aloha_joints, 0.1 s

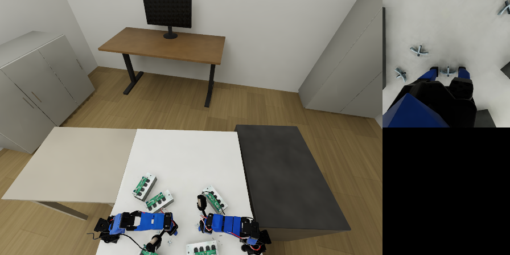R joints 23 9 21 60 33, 35 -105 13, 0 0 -100, 32 -95 0, 35. L joints -13 35 -20 75 -41, 20 50 13, 0 0 -100, -62 -79 0, 36. Camera -80 -37 876, 64 3 -77, 7 -100 1
[-0.222, 0.606, -0.344, 1.309, -0.719, 0.32, 0.406, 0.160, 0.365, 1.055, 0.570, 0.31]

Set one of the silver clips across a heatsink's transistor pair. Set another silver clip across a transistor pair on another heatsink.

[-0.210, 0.616, -0.345, 1.308, -0.714, 0.31, 0.407, 0.166, 0.372, 1.046, 0.571, 0.31]
